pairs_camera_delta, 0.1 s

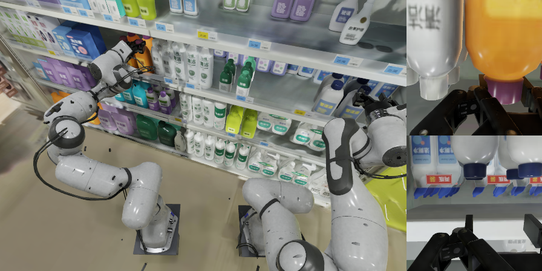R 623 -154 810, 34 -61 71, -94 -27 21, 65. L -335 -494 1160, 37 -65 67, -93 -27 24, 42. Camera 1140, -1 -60 -80

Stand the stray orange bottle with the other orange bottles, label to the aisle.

R: position x=+0 y=+0 z=+0 grip=+1 | L: position x=-5 y=-3 z=+0 rotation rx=+0.0 ry=-1.5 rz=-0.3 grip=-40
